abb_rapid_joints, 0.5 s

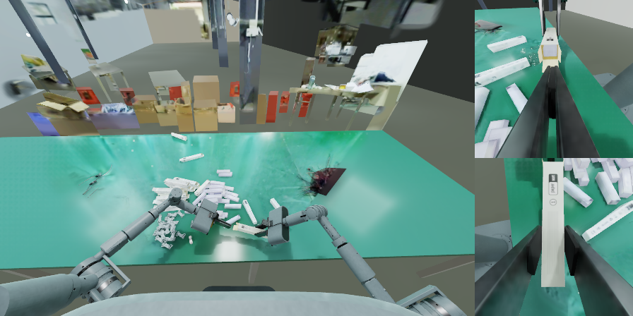R joints 120 -73 -117 -82 56 76 -57, 416 -101 89, 12 59 -79, 98 -21 -1, 29. L joints -115 -85 124 -66 -79 71 92, 446 54 89, -19 -86 -47, -98 22 1, 0. Base. Camera 71 1 880, 76 0 -65, 0 -100 -1
T_ROB_R: MoveAbsJ [120.4,-73.2,-116.8,-81.7,56.2,76.0,-56.8], vmax, fine, tool0;
T_ROB_R: g_MoveTo 28.6;
T_ROB_L: MoveAbsJ [-115.1,-84.6,124.0,-65.9,-79.2,71.3,91.5], vmax, fine, tool0;
T_ROB_L: g_MoveTo 0.0;
Set_base [0.0,0.0,0.0];

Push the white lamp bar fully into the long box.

T_ROB_R: MoveAbsJ [114.9,-71.8,-112.3,-76.2,72.0,67.5,-73.7], vmax, fine, tool0;
T_ROB_R: g_MoveTo 26.4;
Set_base [-0.1,0.0,0.0];
